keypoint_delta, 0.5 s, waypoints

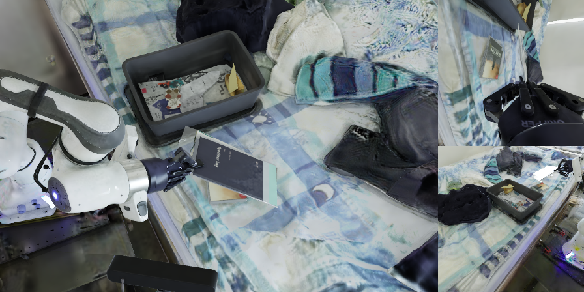R -50 943 484, 71 53 46, 44 -85 30, 5. Camera 1173, 0 87 49, 100 0 0

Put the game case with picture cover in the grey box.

R501502469533495381532503365
